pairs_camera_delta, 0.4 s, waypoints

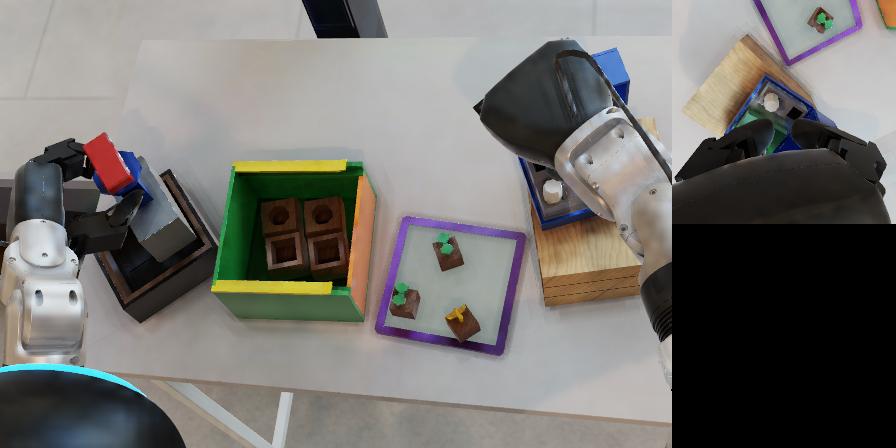R 163 -56 777, 23 31 92, -74 -56 37, 15, tips -20 77 127, -19 96 121, -51 43 53. L -187 -34 891, 79 -25 55, -52 -74 42, 19, tips 19 69 125, 15 90 124, 47 33 51. Camera 854, -23 -41 -88

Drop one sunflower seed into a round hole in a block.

R: position x=+74 y=+6 z=+15 rotation rx=+5.2 ry=+4.7 rz=-15.9 grip=+7 thumb thumb_x=+0 thumb_y=+1 thumb_z=+0 index index_x=+0 index_y=-1 index_z=+0 | L: position x=+0 y=+1 z=+0 rotation rx=-0.2 ry=-0.2 rz=+0.0 grip=-19 thumb thumb_x=+0 thumb_y=+0 thumb_z=+0 index index_x=+0 index_y=+0 index_z=+0
